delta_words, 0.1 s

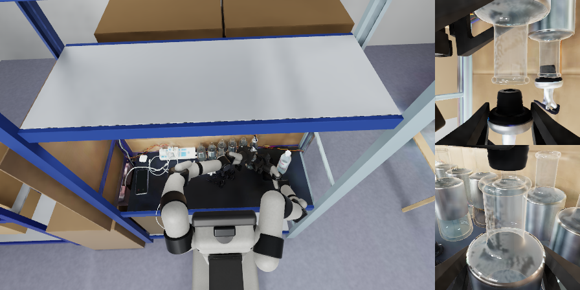R 181 1239 709, -79 8 61, 62 0 79, 56. L 177 1150 708, 66 43 62, -69 1 73, 33. Camera 1332, -2 84 55, 100 3 0

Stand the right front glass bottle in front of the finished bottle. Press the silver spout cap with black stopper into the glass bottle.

R right 0 close 41 L left 1 down 4 tipaway 0 close 33
